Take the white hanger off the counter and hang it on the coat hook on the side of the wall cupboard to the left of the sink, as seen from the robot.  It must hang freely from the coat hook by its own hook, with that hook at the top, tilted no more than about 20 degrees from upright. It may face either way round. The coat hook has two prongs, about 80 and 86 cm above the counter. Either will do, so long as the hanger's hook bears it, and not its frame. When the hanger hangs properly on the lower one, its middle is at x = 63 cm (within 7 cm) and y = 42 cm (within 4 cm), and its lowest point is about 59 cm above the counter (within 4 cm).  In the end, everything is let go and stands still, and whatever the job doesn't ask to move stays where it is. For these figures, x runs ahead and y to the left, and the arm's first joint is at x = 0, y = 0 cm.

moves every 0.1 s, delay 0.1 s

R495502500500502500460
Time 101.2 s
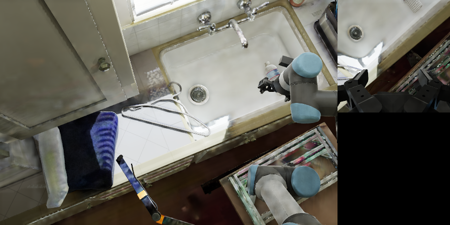C576 R600779333499600500594501467085

R491505501500504500460
R478511501500510499460
R467518502500515499490
R449527503500523498470
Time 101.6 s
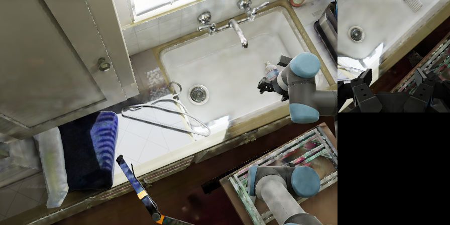C576 R597780334499600500593501462058

R435535503500529498485
R423542503500535498500
R414546503501539498500
R409549503501541497500
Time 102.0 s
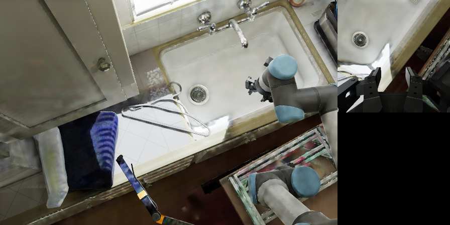C576 R581788336501600501580500441042

R407550503501542497500
R406552503501542497500
R405552503501543497500
R405554503501543497500
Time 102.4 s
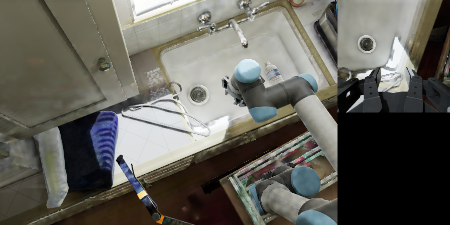C576 R559799337503600501555499416042

R405555503501543497500
R406558503501542497500
R407560504501542497500
R411562503501540497500
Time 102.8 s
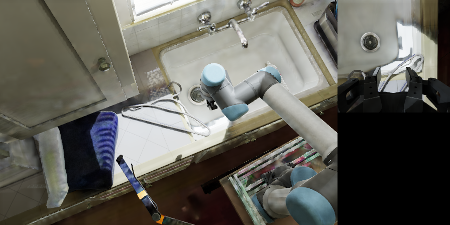C576 R536812338506600500522499402042

R414563503501538497500
R424558503501534498500
R433553502500530498500
R449542501500523499500
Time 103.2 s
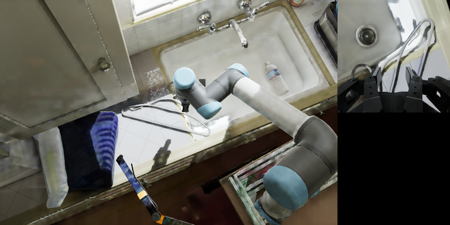C576 R517826339508600499491500400042

R462533500500517499500
R476522500500511499500
R486514499500506499500
R492508499500503499500
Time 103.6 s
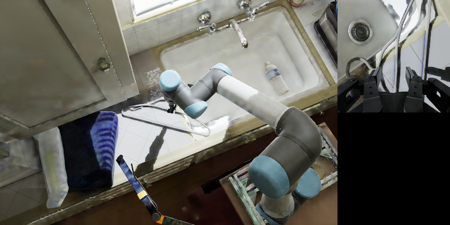C576 R508833340508600498477500403042

R496505499
R498503499
R499503499
R500502499
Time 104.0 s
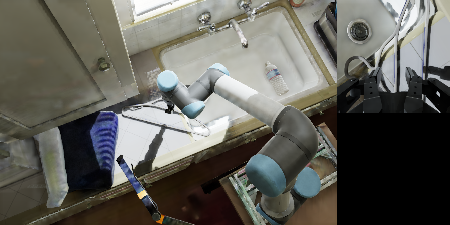C576 R507834340509600498476500403042

hold
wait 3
R500504499499500499500
R499509499499500497500
R496520499498501494500
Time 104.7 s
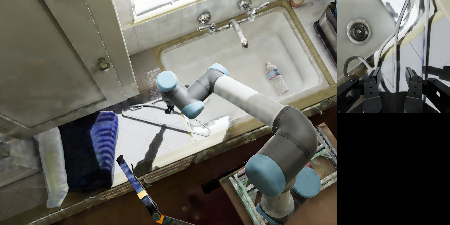C576 R507835339509600498476500403042

R494530499497501490500
R493537499497501488500
R492540499497501487500
R493535500497501489500
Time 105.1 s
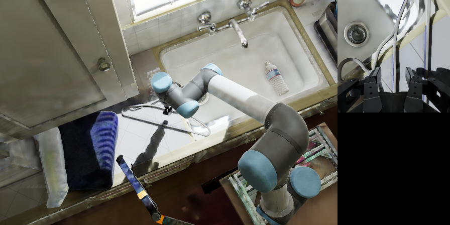C576 R506842339518598495476500403042

R494530500498500491500
R495525500498500494500
R496521500499500497500
R497518500
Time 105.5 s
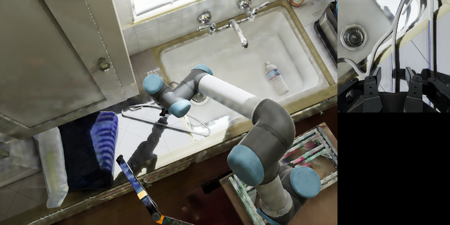C576 R504849339524597493475500403042

R497515501
R498510501
R498507501
R499504501
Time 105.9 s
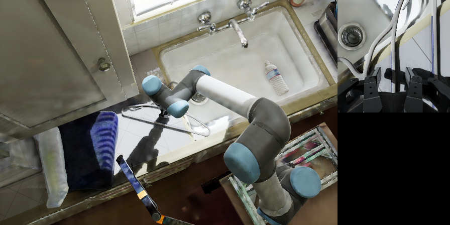C576 R504853339525597493475499403042

R499502501
R499501500500500500460
R499500500500500500460
R499500500500500500460
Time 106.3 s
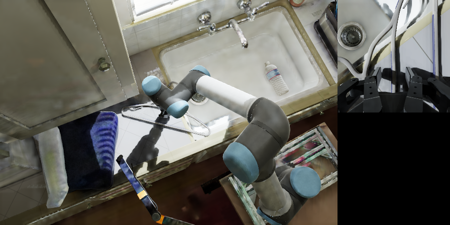C576 R504853339525597493475499403042

hold
R500500500500500500470
R501498500500500500485
R501498500500500500493
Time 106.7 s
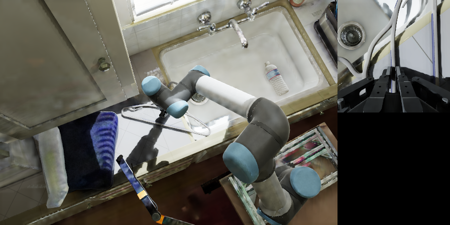C576 R503853339525597493475499403007

R501498500500500500493
R501498500500500500493
hold
hold
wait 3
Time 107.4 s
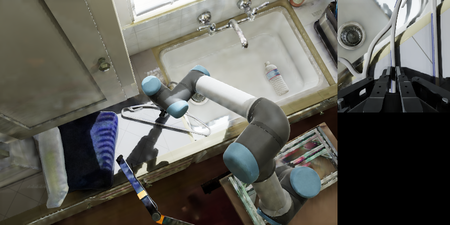C576 R503853339525597493475499403007

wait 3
R504497501
R507493503
R514485505501500500493
R519477507502499499493
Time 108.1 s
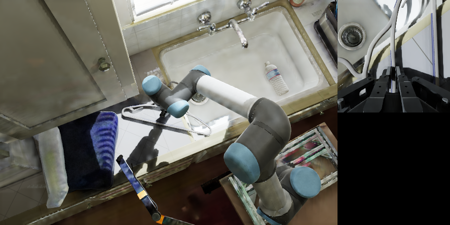C576 R505851339525597493475500403007

R525468508504498499493
R529460509505497499493
R536446510509494499493
R541434511512491499493
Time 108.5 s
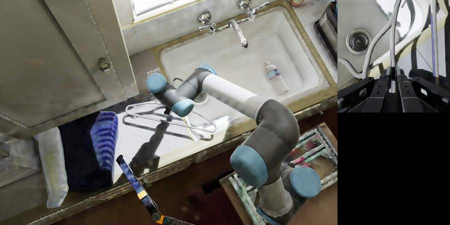C576 R511843341526597497477503403007

R540421511517485500493
R537411510521480501493
R530407509525475503493
R524405507527472504493
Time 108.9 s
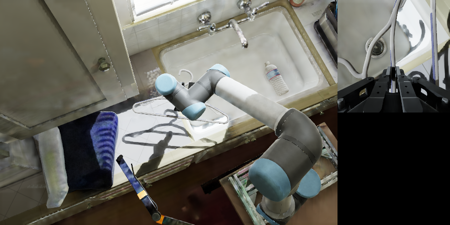C576 R520824344525596514490517402007

R518407505528470505493
R513408504528469506493
R508410503528468507493
R505410502527468508493
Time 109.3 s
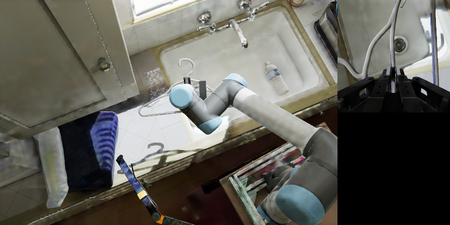C576 R525802346513590541513539409007

R501409502527468509493
R499408502526467511493
R496406502525467513493
R493404502523467515493
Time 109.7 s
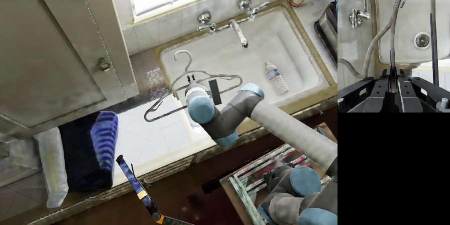C576 R525780346492579560531559426007

R490402502522467517493
R488401502521467519493
R486400502519467520493
R484399502518466521493
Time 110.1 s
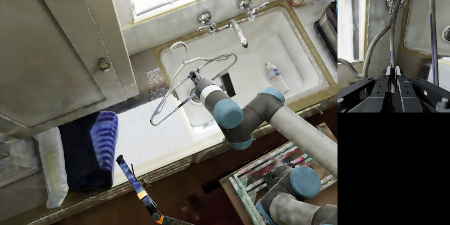C576 R522757347463565566539576447007

R482399502517466522493
R480397503516466523493
R479396503514466524493
R479395502513466525493
